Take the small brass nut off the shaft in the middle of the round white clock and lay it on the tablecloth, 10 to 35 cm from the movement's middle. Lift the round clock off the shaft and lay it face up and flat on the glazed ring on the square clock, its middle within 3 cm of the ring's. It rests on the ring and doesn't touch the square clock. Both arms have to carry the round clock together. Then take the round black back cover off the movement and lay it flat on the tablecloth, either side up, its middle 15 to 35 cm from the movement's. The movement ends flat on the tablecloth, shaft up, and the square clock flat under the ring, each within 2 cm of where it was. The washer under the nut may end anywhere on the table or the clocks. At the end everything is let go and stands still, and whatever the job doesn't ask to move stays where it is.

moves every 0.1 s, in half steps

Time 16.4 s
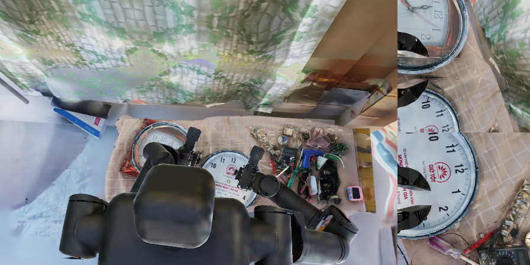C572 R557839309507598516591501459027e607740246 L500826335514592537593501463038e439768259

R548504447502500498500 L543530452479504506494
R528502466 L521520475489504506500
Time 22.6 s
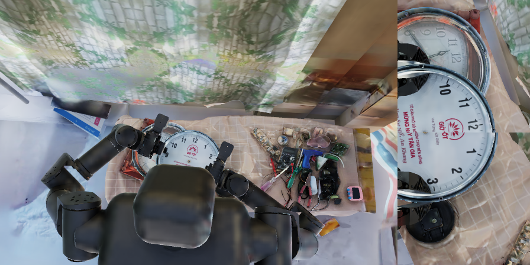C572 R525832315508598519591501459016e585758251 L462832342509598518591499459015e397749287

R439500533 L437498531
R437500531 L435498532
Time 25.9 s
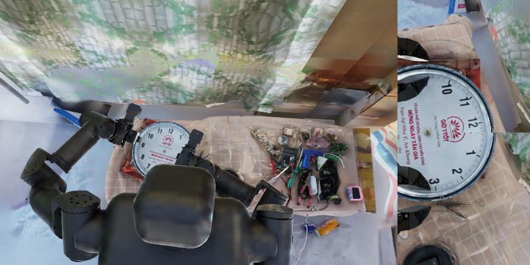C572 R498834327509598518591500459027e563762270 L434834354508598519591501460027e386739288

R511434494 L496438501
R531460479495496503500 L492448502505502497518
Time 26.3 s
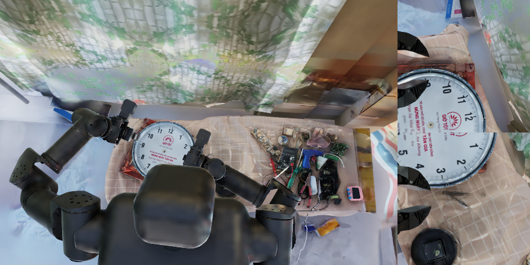C572 R506829322506599513592499462027e573759270 L432825356509597524591501459042e381735286

R551506471491494504496 L491478494507500494523
R552508465489492504500 L487476495509500494520
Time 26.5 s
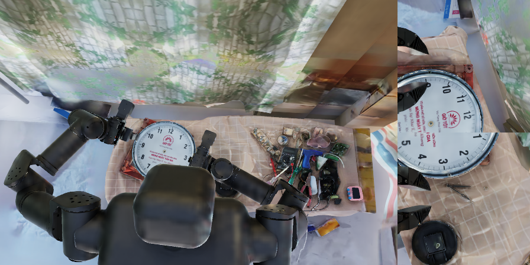C572 R511829319504599509593499464026e579757269 L430822356511596527591501460054e379733284

R554510466491494504500 L483478495507500494514
R550520467489492504500 L484478493507502494523
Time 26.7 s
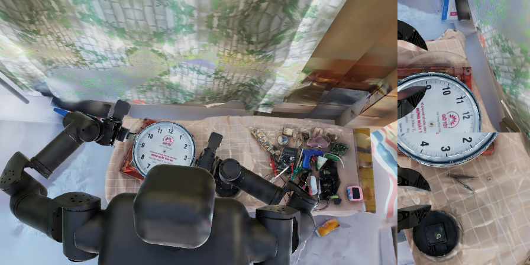C572 R516831316502600506594500467024e585755267 L428820356513595530591500460065e375731281

R548530464487492505500e547472499 L481476496509502496519
R543528473489494504500e540472504 L485480495507500496514
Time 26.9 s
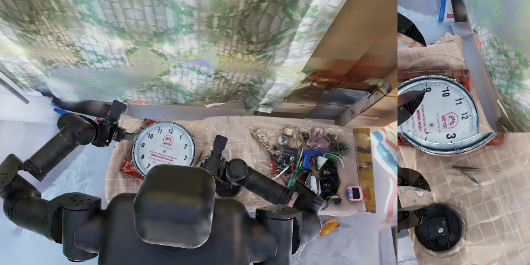C572 R521834312500600501595500469024e589752267 L426817356514593533591501459078e373728279

R528530486 L489486494505500497519
R515534493 L493488493505500495515
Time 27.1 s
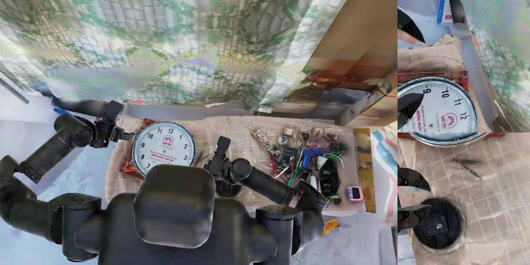C572 R524837312499600500595501470024e591751267 L425815356515592535592501460087e371726277

R508534490 L493490493504500497511
R506528489 L494492493502502498505
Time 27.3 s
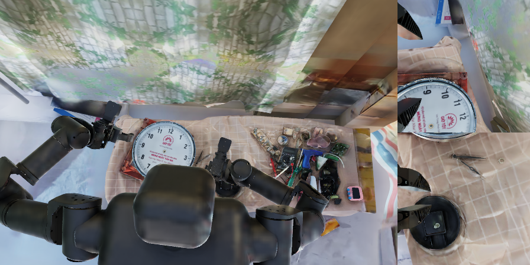C572 R525840311500600500595500470024e591751267 L424814356516592537591501460095e370724276

R504522489 L499494496
R498518492 L499498496
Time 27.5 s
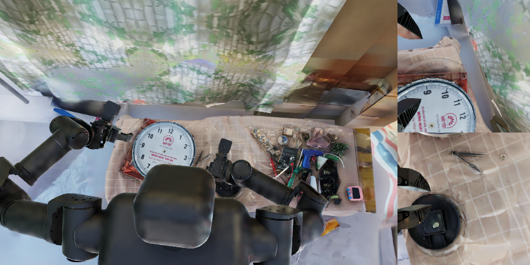C572 R525842311500600500595500470024e591751267 L423813356516592537591501459095e369724275

R497516495 L503500495
R495516495e498498509 L503502495
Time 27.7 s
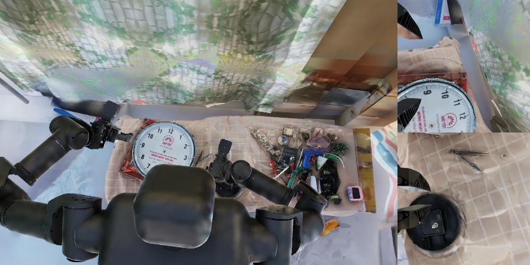C572 R525843311500600499595500470024e590751267 L423813356516592537591501459095e369724275

R497516495e498498511 L503502495
R500514498 L503502495
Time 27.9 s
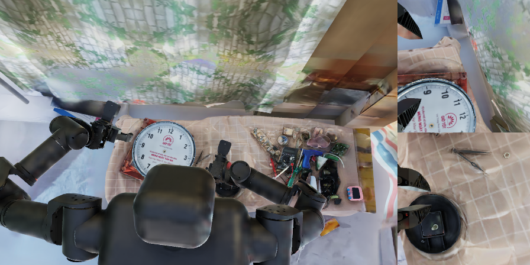C572 R525845310500600499595500470024e590751268 L423813356516591537591501459095e369724275

R500512498 L503502495
R498506500 L503502495
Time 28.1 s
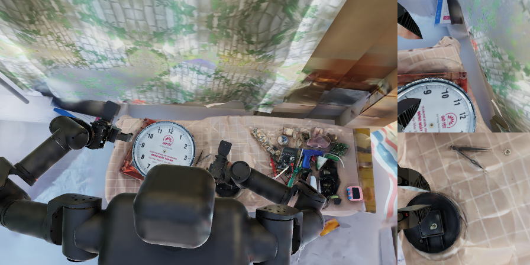C572 R526846310500600499595500470024e590751268 L423813356516592537591500459095e369724275

R496500499 L501502496
R496500499
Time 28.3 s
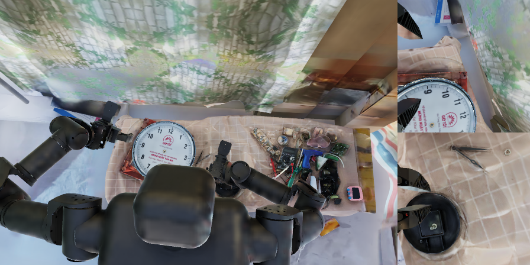C572 R525846310500600499595500470024e590751268 L423814356516592537591500459095e369724275

R496500499
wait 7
R496508501
R494514501
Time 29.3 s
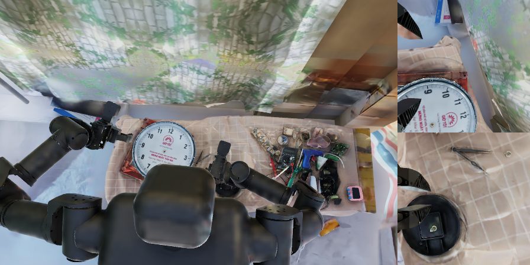C572 R524847310499600499596500470024e589752268 L423814356516592537591500459095e369724275

R496512501
R500510500
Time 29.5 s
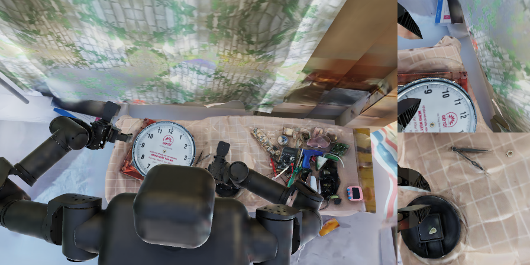C572 R524848310499600499595500470024e588752268 L423814356516592537591500459095e369724275

R500512502
R502512502
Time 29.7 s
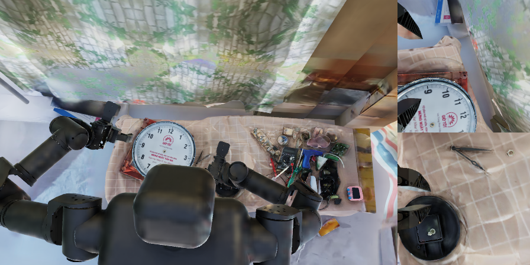C572 R524849310499600499595500470024e588752268 L423814355516592537591500459095e369724275

R502512500
R502514502
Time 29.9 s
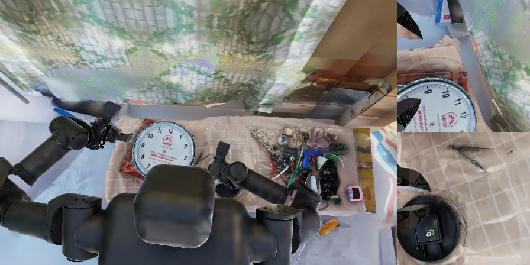C572 R524850310499600499595500470024e588753268 L423814355516592537591500459095e369724275

R502512500
R502506500502500498476
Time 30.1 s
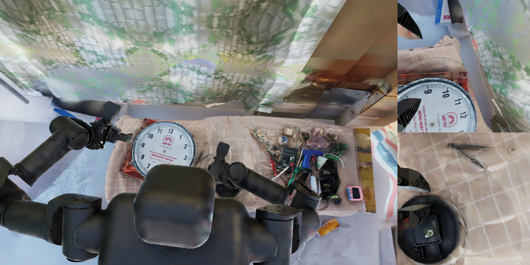C572 R524851310500600500595500470020e587753268 L423814355516592537591500459095e369724275

R502502500502500498476
R500500498500500500484
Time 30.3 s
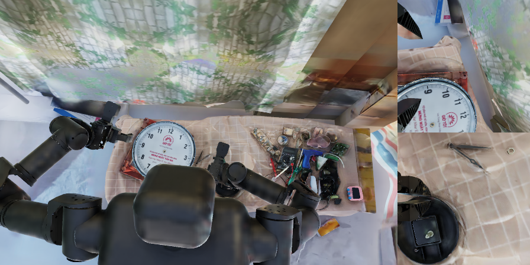C572 R524851311500600500595500470006e587753268 L423814355516592537591500459095e369724275

R502500498498500500495
R502500498498500500495
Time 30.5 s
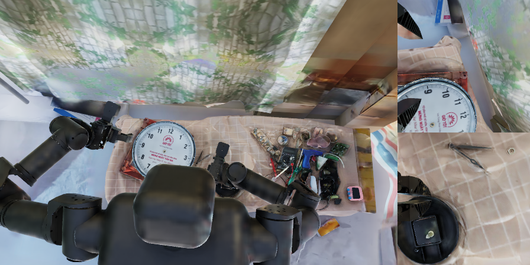C572 R524851310500600500595500470006e587753268 L423814355516592537591500459095e369724275

R502502498500500500495
hold
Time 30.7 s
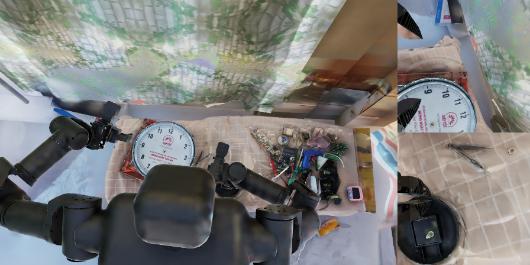C572 R524851311500600500595500470006e587753268 L423814355516592537591500459095e369724275

hold
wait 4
R502490498
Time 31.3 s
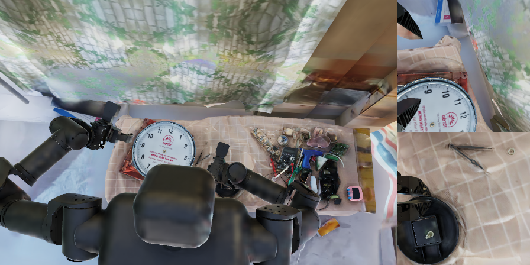C572 R524851310500600500596500470006e587753268 L423814355516592537591500459095e369724275

R502480500
R501468504
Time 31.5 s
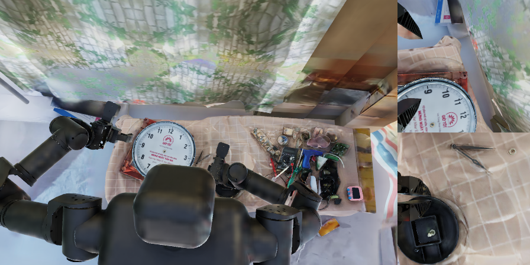C572 R524849310500600500596500471006e588753268 L423814355516592537591500459095e369724275

R501464506
R503450514
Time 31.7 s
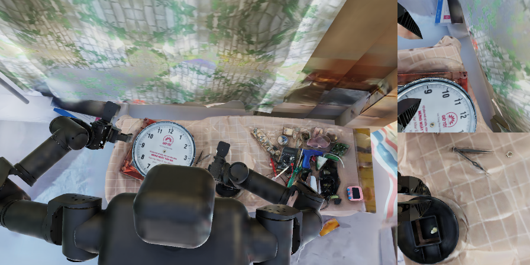C572 R524845310500600499596500470006e590752268 L423814355516592537591500459095e369724275

R504436520
R512454549
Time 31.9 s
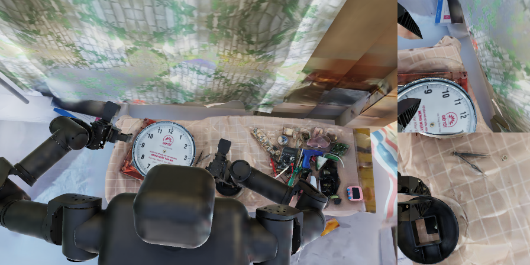C572 R525840311500600499596500470006e591750269 L423814355516592537591500459095e369724275

R520480569
R527492574
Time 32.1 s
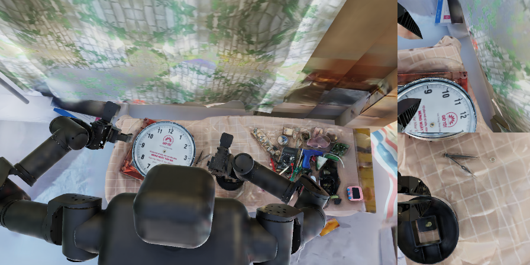C572 R527839318500600499596500470006e591749272 L423814355516592537591500459095e369724275

R523494575
R523498575
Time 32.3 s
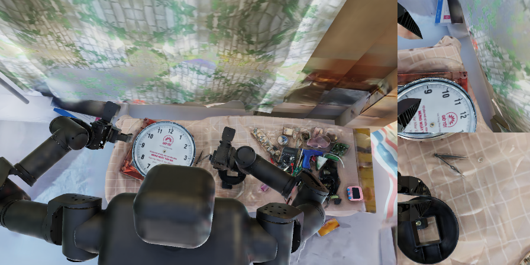C572 R530839324500600499596500471006e590748275 L423814355516592537591500459095e369724275

R524498577
R525498574
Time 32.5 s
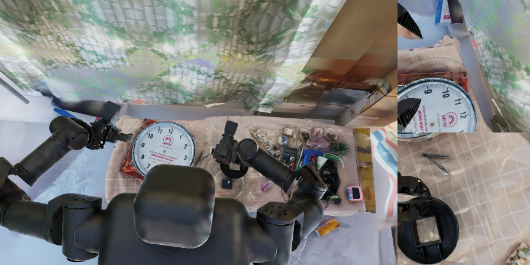C572 R532839331500600499596500471006e589747279 L423814355516592537591500459095e369724275

R526496576
R526496576
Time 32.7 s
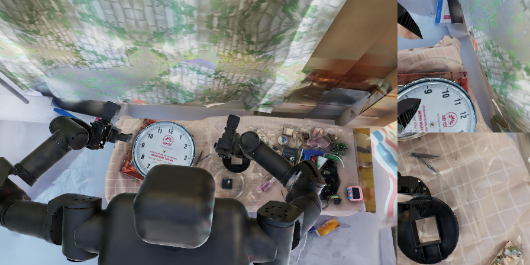C572 R535839338500600500596500471006e587745283 L423814355516592537591500459095e369724275

R523504575
R519512565
